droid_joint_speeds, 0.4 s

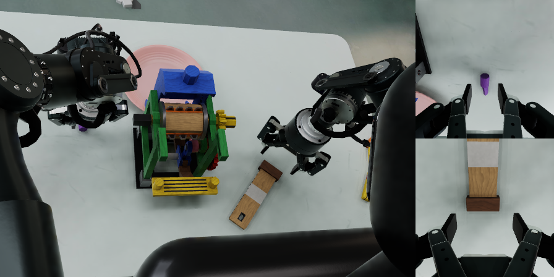R joints 102 -16 -58 81 31 7 -29, 348 -233 55, 3 -1 -100, 66 75 1, 72. L joints -88 11 32 -65 13 -17 38, 439 160 59, 25 3 -97, -7 100 1, 41. Camera 3 203 857, 42 -30 -85, -15 -95 27

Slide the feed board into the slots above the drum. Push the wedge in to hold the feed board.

[0.00, -0.01, 0.00, 0.00, 0.01, 0.00, 0.00, 0.17, -0.09, -0.06, 0.19, -0.01, -0.14, 0.03, -0.12, 0.52]
